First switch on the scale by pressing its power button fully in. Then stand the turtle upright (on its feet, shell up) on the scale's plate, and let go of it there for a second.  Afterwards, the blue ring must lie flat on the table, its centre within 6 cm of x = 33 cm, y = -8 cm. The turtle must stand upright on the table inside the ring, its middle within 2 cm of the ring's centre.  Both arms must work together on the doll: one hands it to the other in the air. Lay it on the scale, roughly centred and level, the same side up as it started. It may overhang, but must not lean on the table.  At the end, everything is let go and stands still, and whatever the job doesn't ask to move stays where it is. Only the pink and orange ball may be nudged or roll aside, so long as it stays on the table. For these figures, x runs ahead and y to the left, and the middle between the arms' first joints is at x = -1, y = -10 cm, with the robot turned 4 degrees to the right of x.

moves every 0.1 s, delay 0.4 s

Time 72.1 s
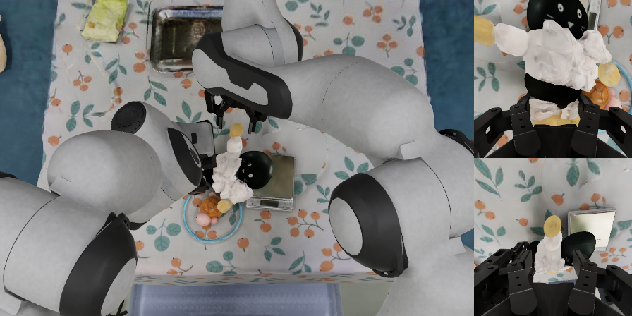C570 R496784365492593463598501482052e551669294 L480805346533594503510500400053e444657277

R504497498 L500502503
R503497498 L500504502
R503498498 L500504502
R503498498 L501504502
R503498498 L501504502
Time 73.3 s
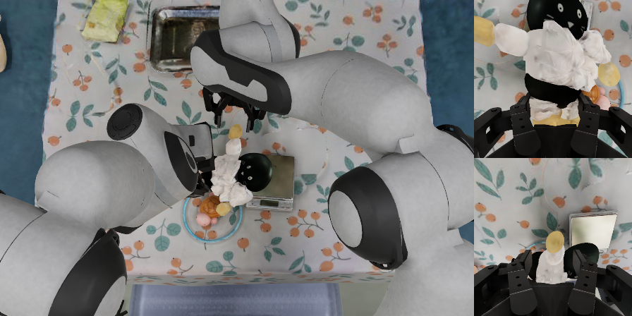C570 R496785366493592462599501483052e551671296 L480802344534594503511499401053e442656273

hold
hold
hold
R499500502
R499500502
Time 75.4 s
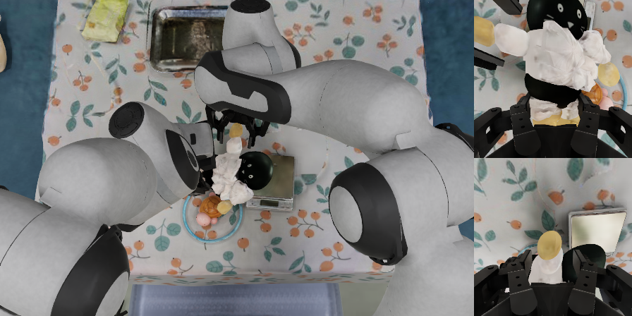C570 R497795361493592461598500482052e551672298 L480802345534594503511500401053e442656274

R497505504500499501460
R498502503500500501466
R501501503500500500474
R501500503500500500475 L501498499
R501500503500500500476 L501498499
R501500503500500500476 L501498499
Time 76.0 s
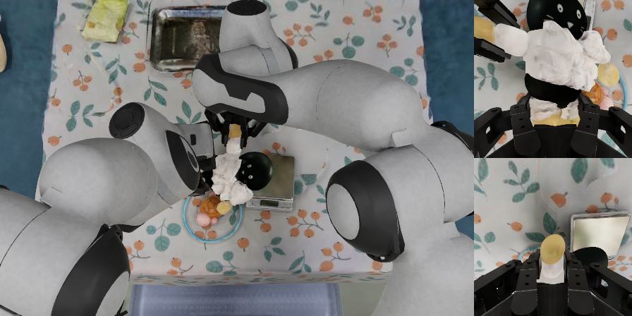C570 R496797361493592461599500484025e551673299 L480803345533594503511500401053e442656274

R502500502 L501498499
R502500502 L501498499
R502500502 L501498499
R502500502 L501498499
R501500501 L501498498500501499533
R501500501 L501498498500501499533
L501498498500501499533
L500498499500500499524
R502501498 L499498501501499500511
R501501495 L498498502
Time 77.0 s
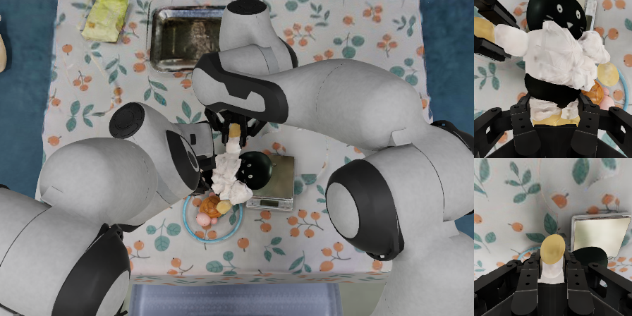C570 R496797362493592461599501485024e551673299 L480803345533594504511500401056e442656274

R498499495 L498500501
R496496495 L497502500
R496495496 L497503500
R497495496 L498503501
R499495497 L498502502
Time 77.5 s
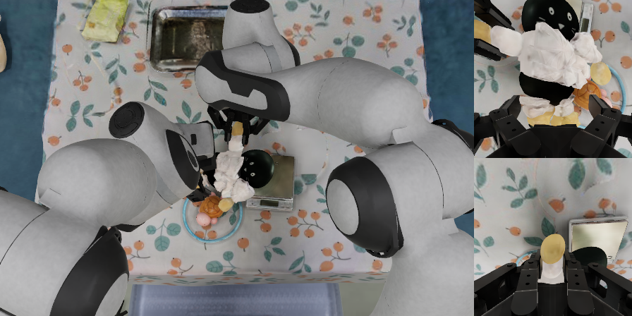C570 R497798363493592461599501484023e551674300 L481802345534594503510500400085e442656273

R501496498 L499502502
R502496498 L495488501
R502496498 L491475500
R502496498 L487463499
R502497498 L484453496
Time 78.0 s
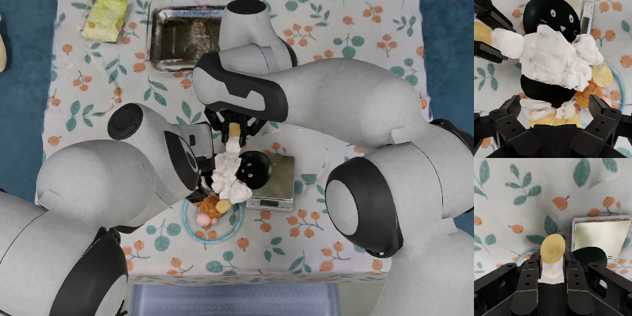C570 R495798362493592461599501485023e551674300 L480802344534594504511500401085e442656273

R517496499500497499490 L485462488
R532496500500493499490 L486474480
R536497500500492499490 L489488478
R540499501500490500490 L490497475
R538501501501490500490 L491500475497500501500
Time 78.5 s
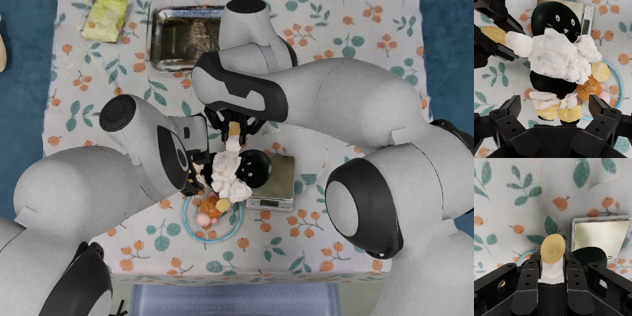C570 R496797363493592461599501485023e551674299 L477794346534594505510501401085e438654267

R529502500501491500490 L493500481497500501500
R525505500500491500490 L495498486
R521507500500491500490 L497497491
R519508500500491500490 L498496493
R518508500500492501490 L499497494
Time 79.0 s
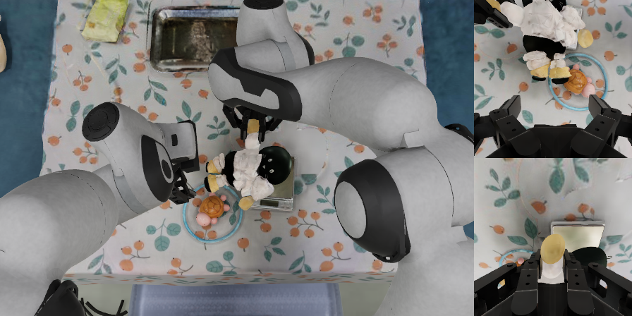C570 R507796364497592462600500492023e553672298 L474790340535594505511502401085e433652257

R514507500500494501490 L499497494
R512508501501495501490 L499497495
R510510501501495501490 L499497496
R509511502501495501490 L500497496
R509513503501496501490 L500497496
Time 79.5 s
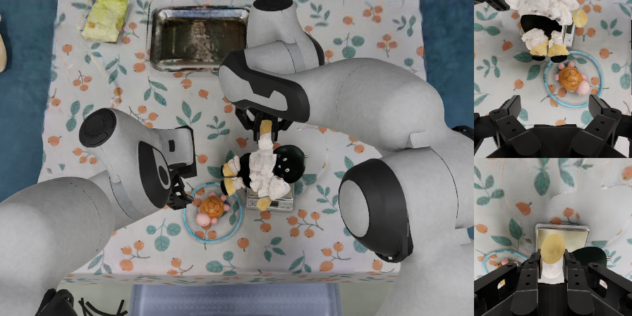C570 R513797364500592462600500498023e555672297 L473790338535594505511501401085e432652255

R508513504501496501490 L500497496
R506512504501496501490 L500498497
R504511504501496502490 L500499498
R502510504501497502490
R501510505502497502490
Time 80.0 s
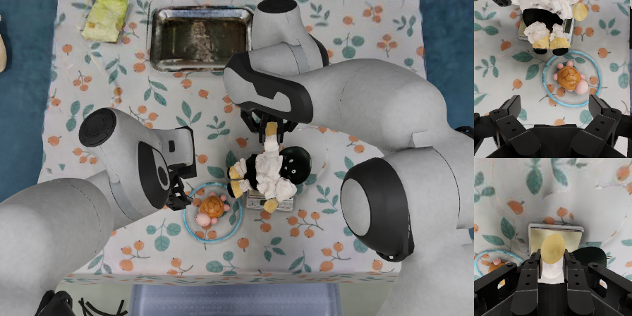C570 R516799363501592461600499501023e555672297 L473790337534594504510501401085e432652254

R501510505502497502490
R501510505501497502490
R501509503
R501507503
R499506503
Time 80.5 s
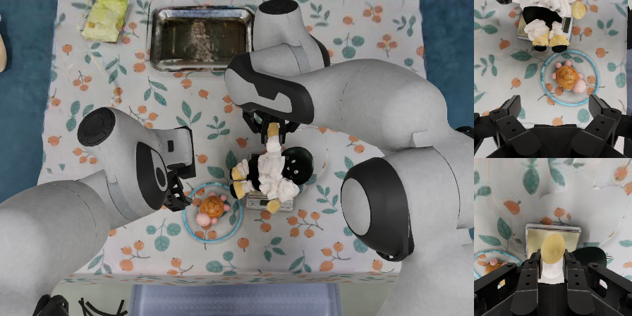C570 R517799363502592461600499502023e555672297 L472789337534594503511500401085e431652253

R499503502
R498501502
R499499503
R499498503
R499498503
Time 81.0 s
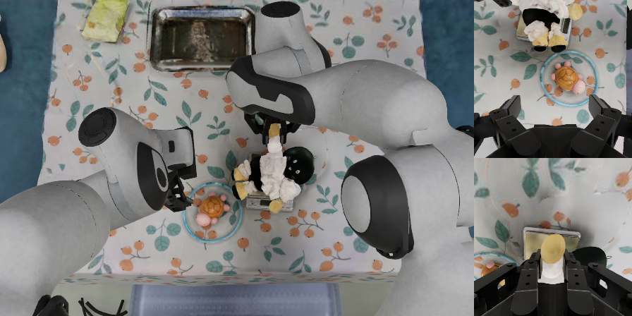C570 R517802363501593462600500504023e556672298 L473789336534594503510500401085e431652253

R499499502
hold
hold
hold
hold
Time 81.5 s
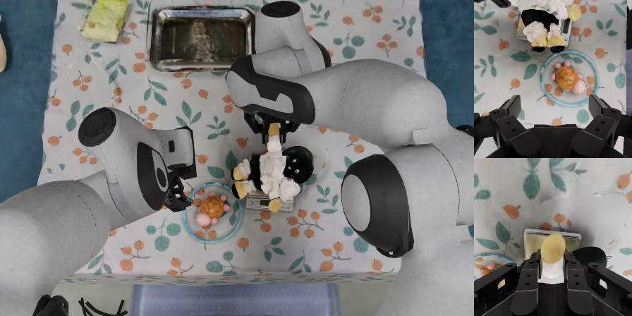C570 R517802364501593462600500504023e556673299 L473789336534594503510500401085e431652253

R500499498
R500498498
R500498498
R500501497499500497490
R501505495498500494490
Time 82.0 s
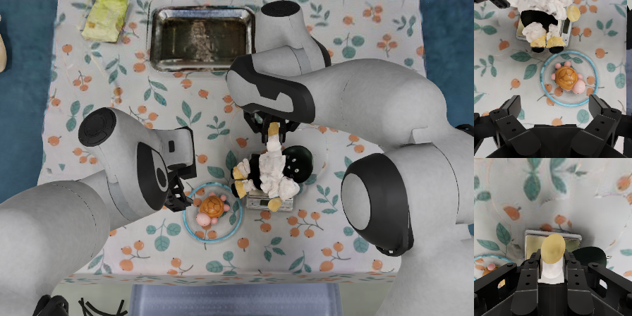C570 R517802364501593462600501504023e556673299 L472789336534594503511500401085e431652253

R500507496499500495490
R498508497499501496490
R498507499500502497490
R499505500500503497490
R500503501501503498490
R500502502501502498490
R500502502501502498529
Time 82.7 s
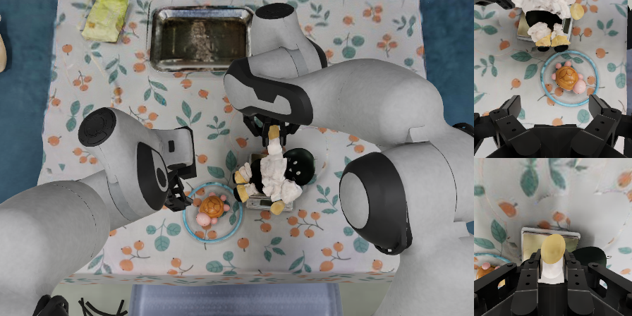C570 R518803363505592461600498506023e555674300 L472789337534594504511500401085e431652253

R500502502501502498529
R499502501501502498529
R499502501500501499519
R499502500500501499506
hold
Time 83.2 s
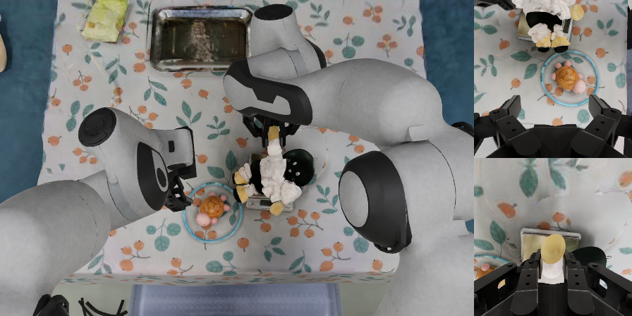C570 R518804363505592460600497506028e555674300 L472789336534594503511500401085e431652253

hold
hold
hold
hold
hold
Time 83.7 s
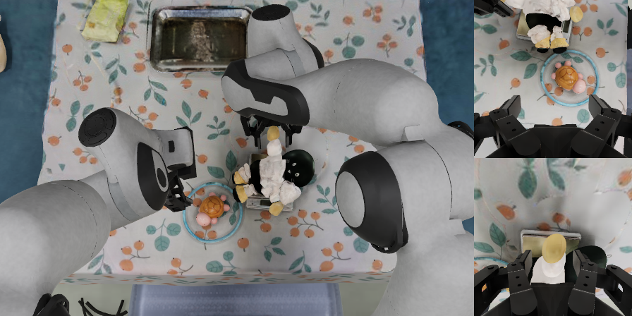C570 R517804363506592461600495504052e554674300 L472789336534594503511500401085e431652253

hold
R499486506
R499472511
R498460513
R497452512
R497447507
R497444502
R497457497
R496470493
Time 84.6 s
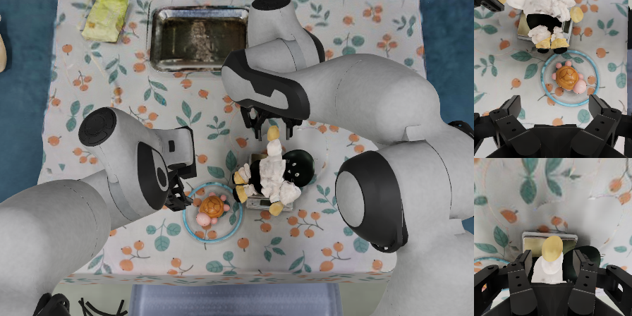C570 R517799367506592461600495503052e554674300 L472789337534594503511500401085e431652253

R496483490499500503500
R496490488498500504500
R496492488498500504500
R498492489498499503500
R500493491
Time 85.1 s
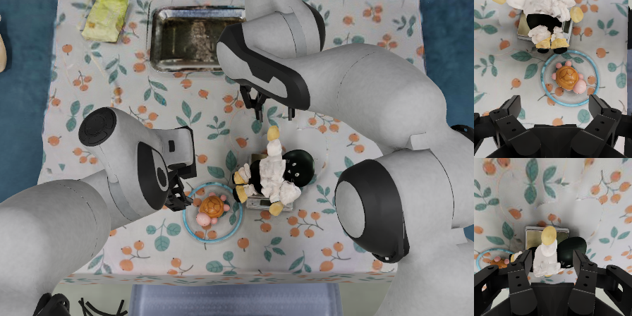C570 R518786372509592463600492504052e554672297 L472789337534594503511500401085e431652253

R502495494
R502497496
R502499498
hold
R500502501
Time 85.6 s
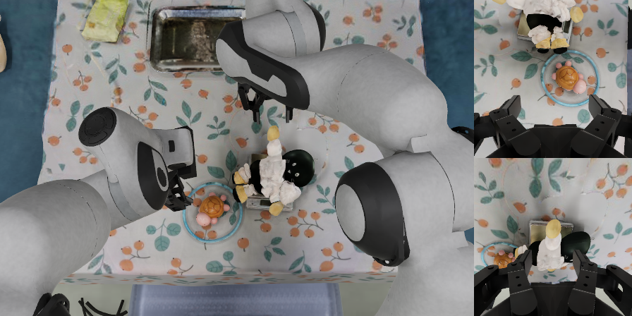C570 R516785369506592461600495504052e553671296 L472789337534594503511500401085e431652253

R499502502
R498502503
R498502503
R498502503
R498502503
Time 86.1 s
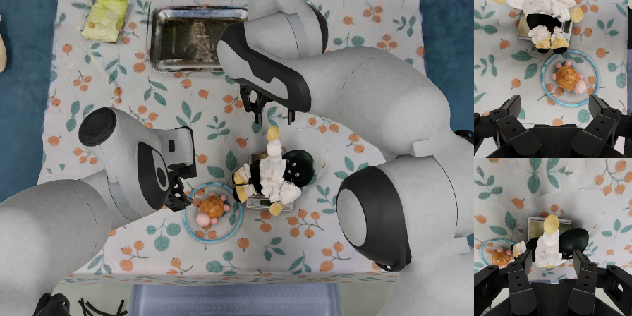C570 R517784368506592460600495504052e554669295 L472789337534594503511500401085e431652253

R499502503
R499502503
R499502503
R499502503
R499502502
R499502502
R499502502
R499502501
R499502501
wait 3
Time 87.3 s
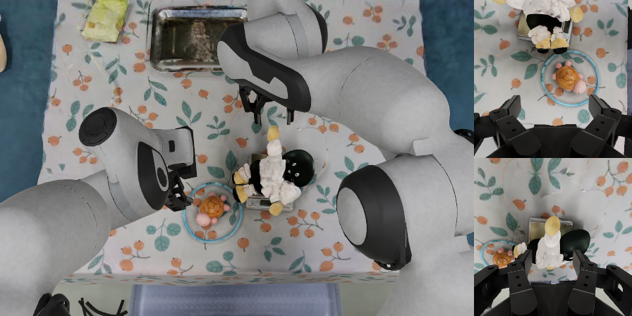C570 R517784368506592461600496504052e554670295 L472789337534594503511500401085e431652253

done
